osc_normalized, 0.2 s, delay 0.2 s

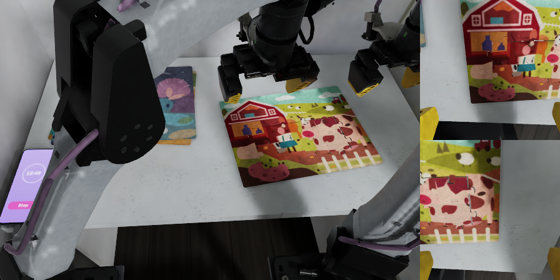R 307 -372 137, 0 -3 -100, 15 -99 3, 94. L 279 -126 161, 9 -5 -99, 15 -99 6, 94. Camera -74 1 539, 56 -6 -83, -7 -100 3

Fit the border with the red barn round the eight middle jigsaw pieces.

[0.002, 0.001, 0.000, 0.000, 0.000, 0.000, -1.00, -0.005, 0.002, 0.000, 0.004, 0.000, 0.000, -1.00]
